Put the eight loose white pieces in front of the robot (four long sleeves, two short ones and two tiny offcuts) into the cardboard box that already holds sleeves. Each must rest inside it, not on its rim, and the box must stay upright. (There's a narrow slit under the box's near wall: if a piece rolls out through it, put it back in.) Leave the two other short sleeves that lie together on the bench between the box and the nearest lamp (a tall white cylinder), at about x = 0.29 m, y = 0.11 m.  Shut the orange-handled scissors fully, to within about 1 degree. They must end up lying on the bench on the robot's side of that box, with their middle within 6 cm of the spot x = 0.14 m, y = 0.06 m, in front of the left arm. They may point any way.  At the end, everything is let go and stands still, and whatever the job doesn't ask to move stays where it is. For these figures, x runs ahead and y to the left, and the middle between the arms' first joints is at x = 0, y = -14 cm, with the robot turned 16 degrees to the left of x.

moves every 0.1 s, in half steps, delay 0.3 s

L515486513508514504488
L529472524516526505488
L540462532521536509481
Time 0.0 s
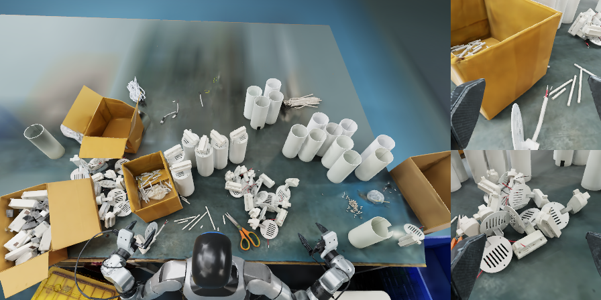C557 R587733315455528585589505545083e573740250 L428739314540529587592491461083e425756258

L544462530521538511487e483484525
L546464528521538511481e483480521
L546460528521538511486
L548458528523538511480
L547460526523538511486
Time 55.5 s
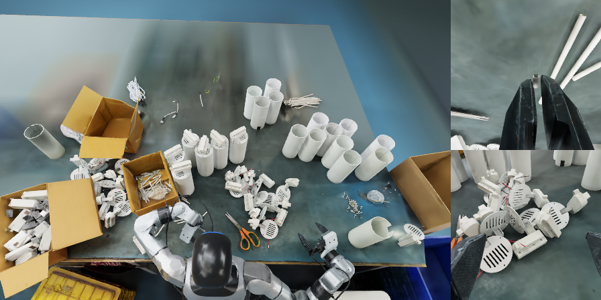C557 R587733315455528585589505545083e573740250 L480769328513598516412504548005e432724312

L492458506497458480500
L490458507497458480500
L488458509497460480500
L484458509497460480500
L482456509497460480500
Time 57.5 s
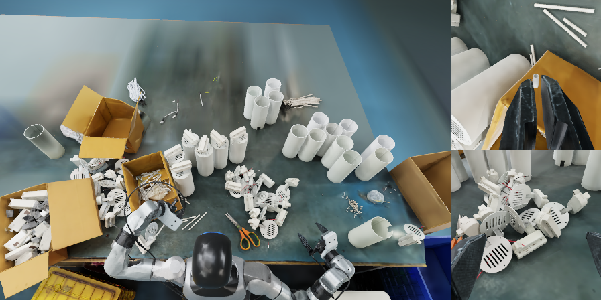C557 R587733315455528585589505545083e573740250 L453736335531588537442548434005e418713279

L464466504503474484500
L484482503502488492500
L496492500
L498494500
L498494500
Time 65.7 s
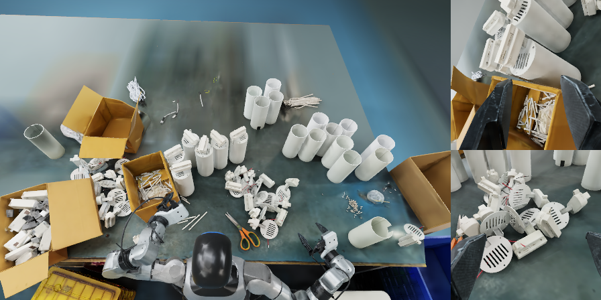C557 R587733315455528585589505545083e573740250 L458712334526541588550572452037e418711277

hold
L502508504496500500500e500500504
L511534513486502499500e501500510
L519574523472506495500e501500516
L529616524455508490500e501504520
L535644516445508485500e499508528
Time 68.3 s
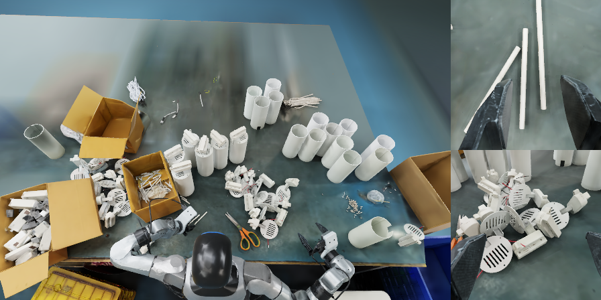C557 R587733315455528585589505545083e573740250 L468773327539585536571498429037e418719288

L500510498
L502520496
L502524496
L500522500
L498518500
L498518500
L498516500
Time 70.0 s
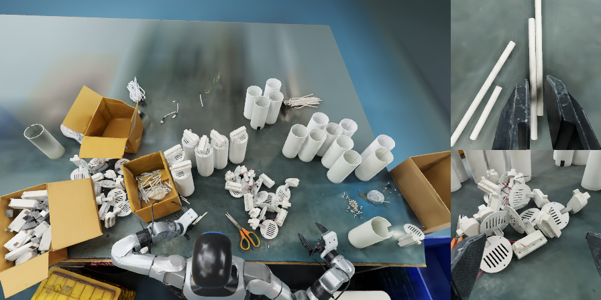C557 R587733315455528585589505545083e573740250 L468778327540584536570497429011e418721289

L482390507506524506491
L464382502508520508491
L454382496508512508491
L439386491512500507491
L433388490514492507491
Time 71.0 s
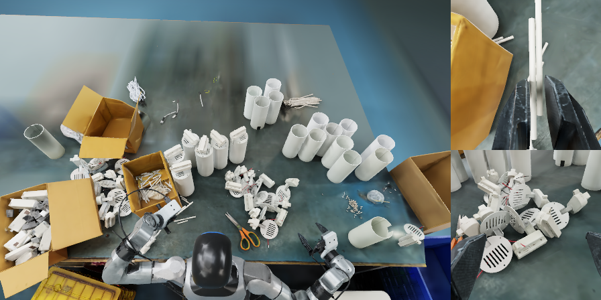C557 R587733315455528585589505545083e573740250 L452740327534582546567514427011e418712274

L412426533528462499491
L441450521520474499491
L469474512510486499491
L490492505
L494492504
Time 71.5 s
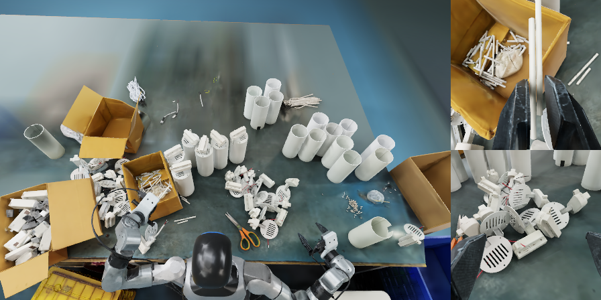C557 R587733315455528585589505545083e573740250 L434725332519571568583525450011e419712269

L498496502
L496496502
hold
hold
hold
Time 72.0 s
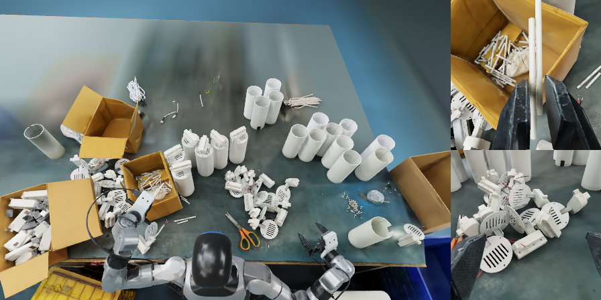C557 R587733315455528585589505545083e573740250 L432723332516569571585526455011e419712269

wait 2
L500500506e500500504
L495498518e499498516
L486498539502494498491e496498534
L479500561502490496491e497500552
L472512578500484494491e498504568
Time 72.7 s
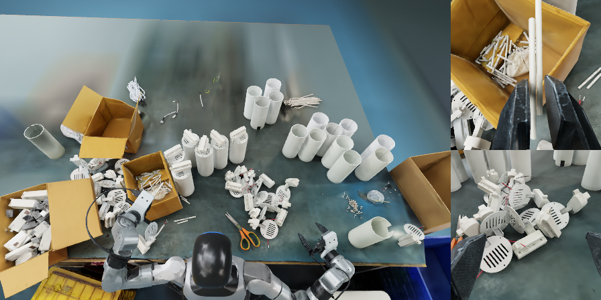C557 R587733315455528585589505545083e573740250 L431723333516569571585526455011e419712270

L465530588494480494491e502508578
L463550594490476495491e509516586
L463562596488474497491e515526591
L465566590488472499491e523532587
L466590576482470503491e528538581
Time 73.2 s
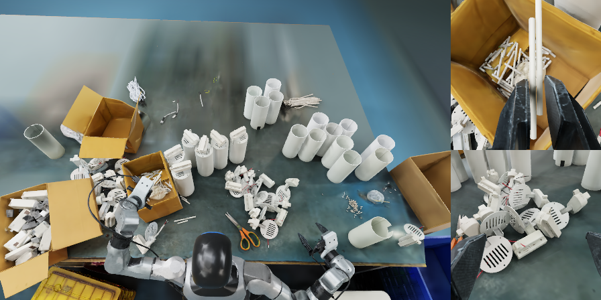C557 R587733315455528585589505545083e573740250 L428728349514571569589521460011e419713284

L469610558476470505491e534544572
L476612541476472509491e535544560
L481600527477476511491e537540550
L487584515481482511491e532534538
L486564505485486511491e525526527
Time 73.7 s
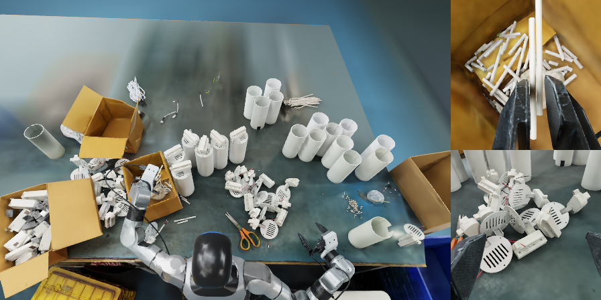C557 R587733315455528585589505545083e573740250 L425750366503582557595515473011e425722303

L488536501491490511491e515514515
L494506504498496506491e508502508
L496492504
L500486504
L504486506
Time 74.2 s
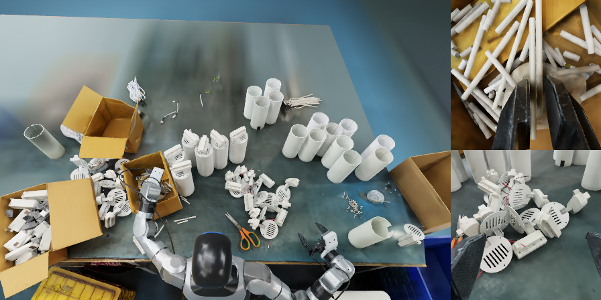C557 R587733315455528585589505545083e573740250 L424768368492590543597517481011e431729311

L504488506
L502486506
L502486504
L502490504
L500494502
L498496502
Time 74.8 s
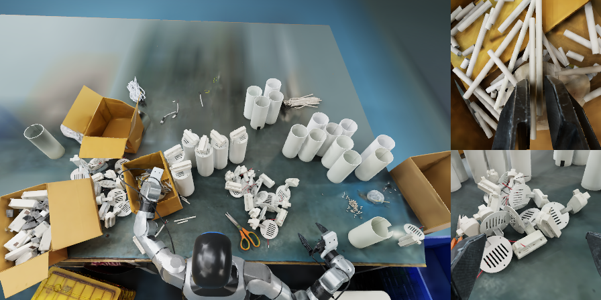C557 R587733315455528585589505545083e573740250 L424768369491590543597518482011e431729311

hold
hold
hold
L500500500500500500515
L500500500500500500515
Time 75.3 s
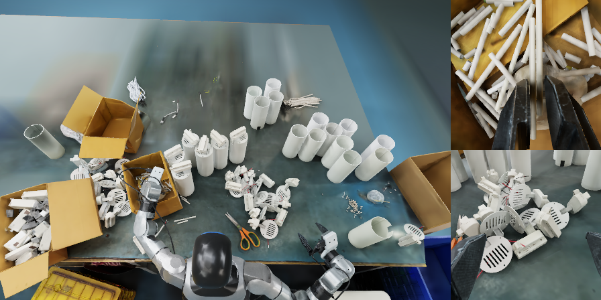C557 R587733315455528585589505545083e573740250 L424767369491589544596519481011e431729311

L500500500500500500511
hold
hold
hold
hold
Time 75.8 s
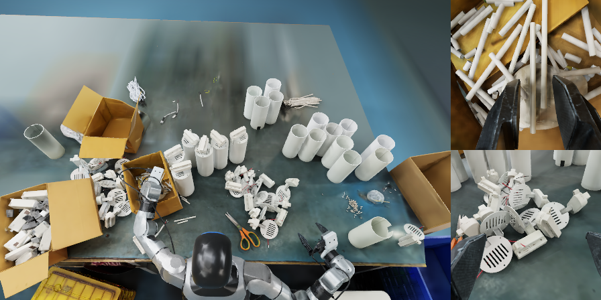C557 R587733315455528585589505545083e573740250 L424767369491589544596519481024e431728311

L508452496506510494500
L516404493513520487500
L531382474515532483500
L546396460511540481500
L557418447509546485500
L565434442509548487500
L573448444514548493500
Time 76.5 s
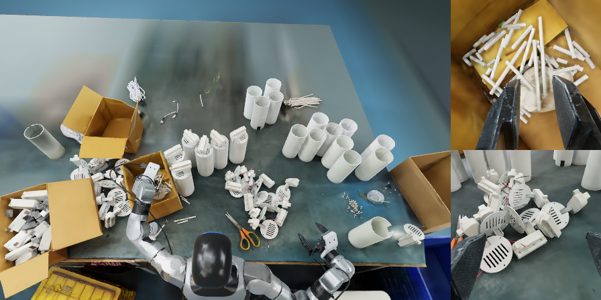C557 R587733315455528585589505545083e573740250 L424750367501585553595515473024e427721306

L580446452520548497500
L588444459526544501500
L588442463528540503500
L588442467532534504500
L584442467534530504500e495488476
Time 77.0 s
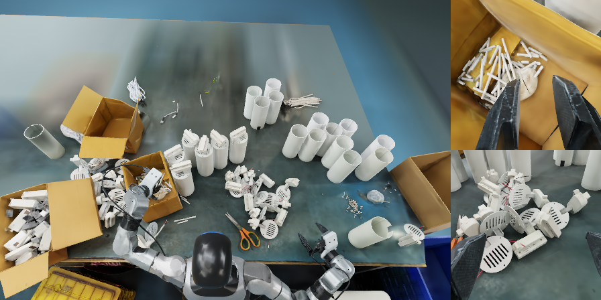C557 R587733315455528585589505545083e573740250 L435735356523578559583516446024e421715295

L585444469536528504500e497488482
L587444471536526504500
L587450471534526506500
L581444470538522506500
L549468479522514503500
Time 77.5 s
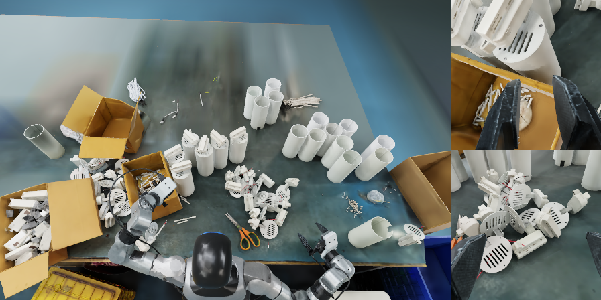C557 R587733315455528585589505545083e573740250 L452721350534561572567538436024e419713289

L522492491506506500500
hold
L502504502e500498494
L502504502e500498494
L502508502
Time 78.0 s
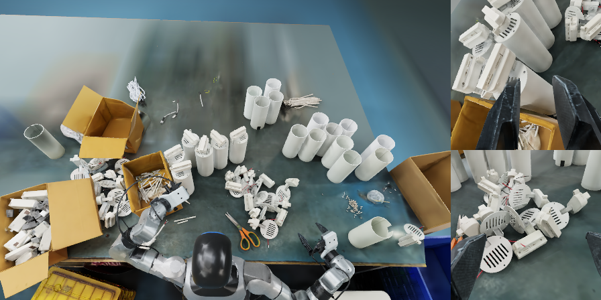C557 R587733315455528585589505545083e573740250 L464713345541547578557553438024e420712291

L500508504
hold
hold
hold
hold
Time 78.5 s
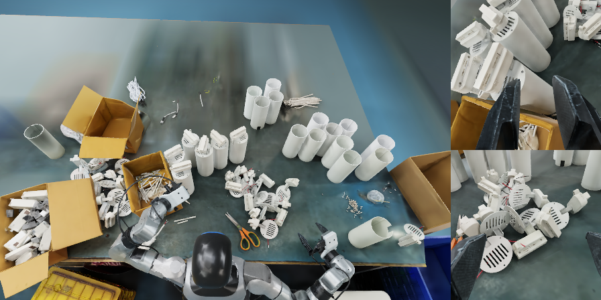C557 R587733315455528585589505545083e573740250 L464713345542548577558552437024e420712291

hold
hold
hold
L502504500e500500498
L506516504492504500500e502500506
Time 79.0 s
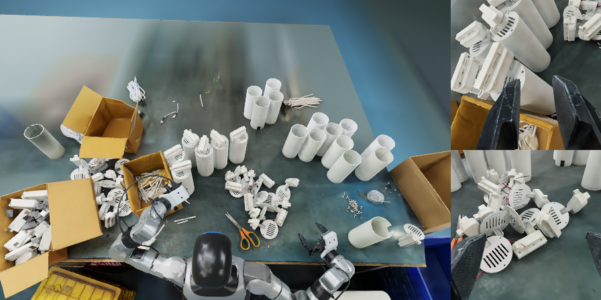C557 R587733315455528585589505545083e573740250 L464713346542548577558551437024e420712291

L514536507484506503500e505502516
L521556511474508505500e509502528
L525572513468510510500e514500533
L527588513463512514500e518500539
L528602509459512518500e522502543
L528610501455512520500e527502547
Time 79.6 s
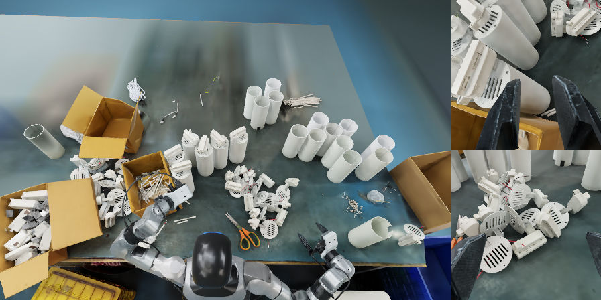C557 R587733315455528585589505545083e573740250 L467720346545557569554545429024e421712294

L522616491453512525500e530500546
L513616483456512530500e532500544
L505614478458514534500e536498544
L497608474460514538500e538496542
L485598473464510540500e540496538
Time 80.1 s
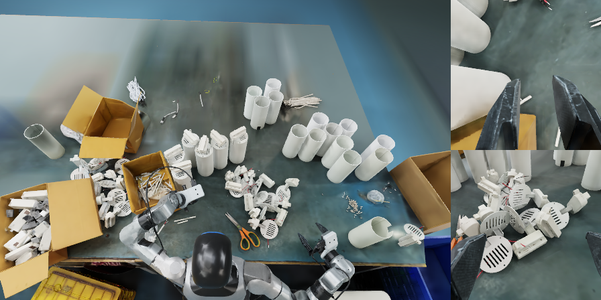C557 R587733315455528585589505545083e573740250 L474742346541582540540524411024e427712304

L475586473468510540500e540496532
L469572474472508540500e535496526
L465558478478506537500e533496522
L467544482484506531500e527496517
L469530490489504525500e519496511
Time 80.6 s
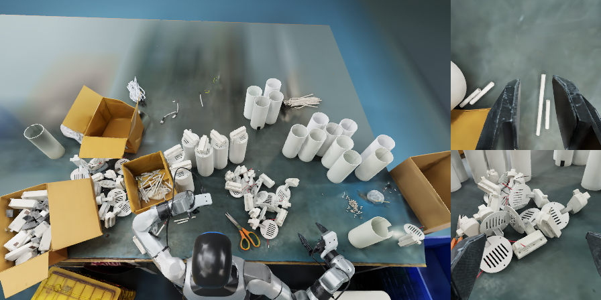C557 R587733315455528585589505545083e573740250 L473764341517598510527505404024e435712312

L482516495495504516500e512496507
L492504500498502508500e508498504
hold
L500494504
L502496502
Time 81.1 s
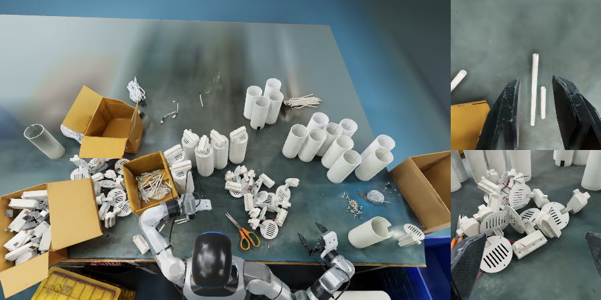C557 R587733315455528585589505545083e573740250 L467772337498600497524498403024e440712316

L502496502
L502496502
L502496502
L502498502
hold
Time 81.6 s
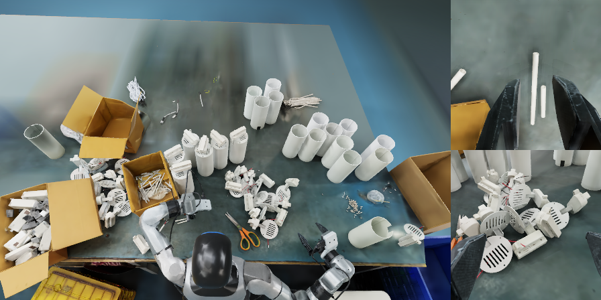C557 R587733315455528585589505545083e573740250 L467772337498600497524498403024e441712316

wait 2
L502510498
L504520498
L504524496
L502522494
L500518494
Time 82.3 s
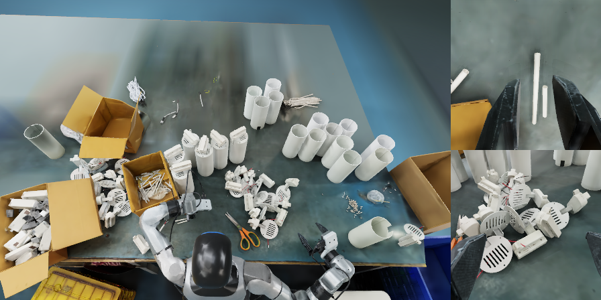C557 R587733315455528585589505545083e573740250 L467772338497600499523499403024e441712316

L500518494
L502516494
L502514496
L502510496498500498477e502496500
L502508496498500498477e502494500
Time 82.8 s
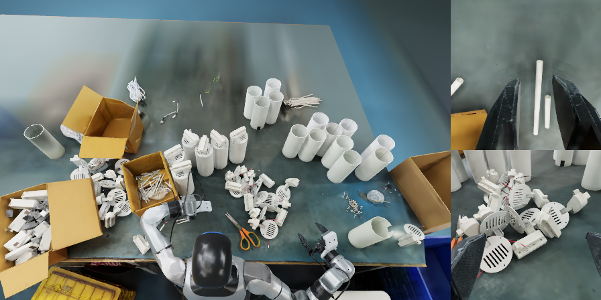C557 R587733315455528585589505545083e573740250 L467776338497600499523500403024e441714317

L500506492496498498490
L500506494
L500506492
L500506494
L500482494
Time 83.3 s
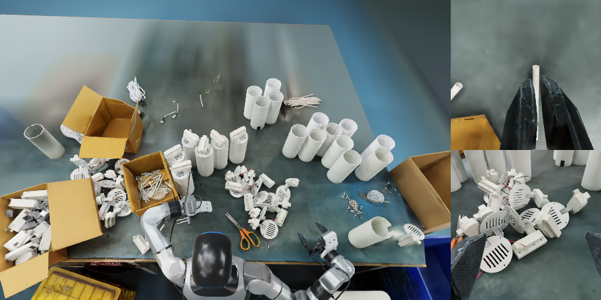C557 R587733315455528585589505545083e573740250 L468777338497600500522501402004e441714317

L500458494
L518426503503494486498
L536412508511490473498
L540404508512484463498
L536400506512482459498
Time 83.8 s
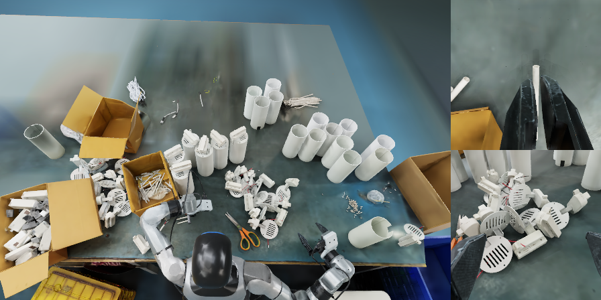C557 R587733315455528585589505545083e573740250 L468772338499600501522501403004e441711316

L518404505512478459498
L508410504510476461498
L494420502508476462498e463482450
L486426503506474464498e465486450
L476436503504472462498
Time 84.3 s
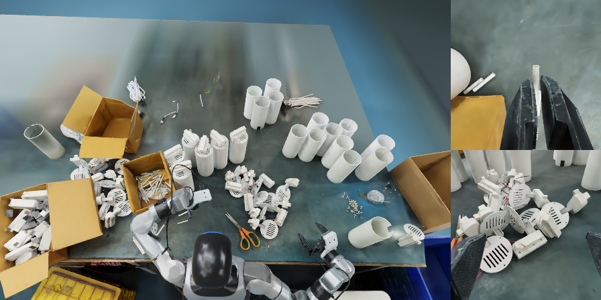C557 R587733315455528585589505545083e573740250 L473752340524596512536503407004e435704308

L468446502502472464498
L462442504504472464498
L462440506504472464498
L456442510502470464498
L453444513502470464498
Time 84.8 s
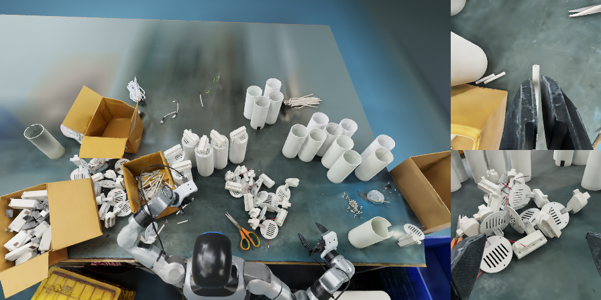C557 R587733315455528585589505545083e573740250 L467737341544586527556497417004e427703297

L447442517504470466498
L441440519506470466498
L435438525508468468498
L431438530508468468498
L428436536510466469498
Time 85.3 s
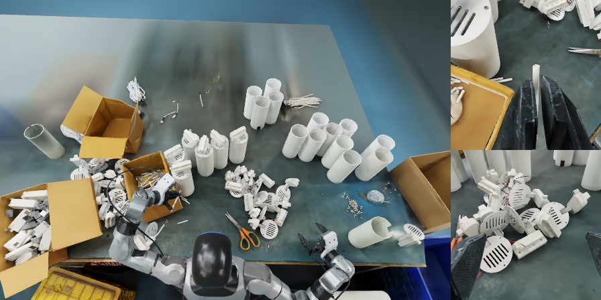C557 R587733315455528585589505545083e573740250 L457725343557570542571483432004e422705290

L422438542513464471498
L449460529507478482498
L477484513504490492498
L496498504
L502502502
